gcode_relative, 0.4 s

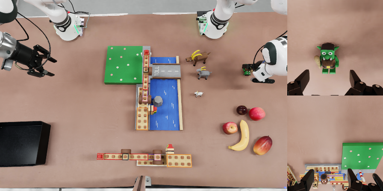R 462 -404 333, -1 48 -88, -100 0 1, 68. L 320 700 59, -48 5 -88, -9 -100 -1, 80. Camera 855 34 1047, -33 -1 -94, 0 100 -2

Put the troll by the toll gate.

T1 G91 G1 X0.0 Y0.0 Z0.0 A0.0 B0.0 C0.0 S68.0
T2 G91 G1 X-7.4 Y0.7 Z-13.7 A-0.3 B0.3 C0.0 S79.8
